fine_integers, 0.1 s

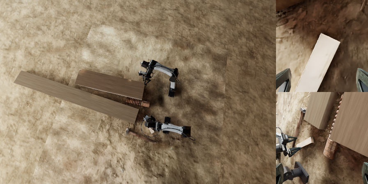R 379 -184 268, 21 80 -57, 27 -60 -75, 98. L 247 221 106, 34 -12 -93, -44 -90 -4, 82. Camera 379 164 1339, 4 -20 -98, -98 -21 0
37936,-18357,26800,-21936,-1920,-3860,9762,24705,22142,10558,29641,-7050,5705,8162

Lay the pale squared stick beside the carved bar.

37927,-18351,26807,-21935,-1921,-3862,9820,21933,24638,10207,28357,-9355,5430,8084
